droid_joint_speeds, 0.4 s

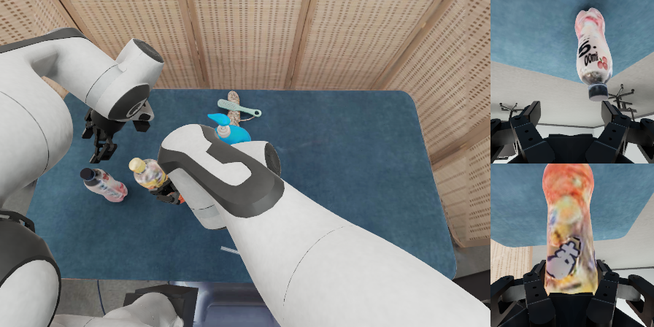R joints 29 0 20 -136 95 149 15, 346 233 257, 2 81 -59, -100 5 3, 56. L joints 2 5 3 -127 41 101 -3, 416 436 244, -41 61 -68, -84 -55 1, 74. Camera 158 2 881, 37 3 -93, 10 -99 1

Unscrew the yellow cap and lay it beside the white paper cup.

[0.00, 0.49, -0.02, 0.22, 0.63, -0.23, -0.80, 0.81, -0.02, -0.68, 0.14, -0.40, -0.32, 0.30, 0.63, 0.23]
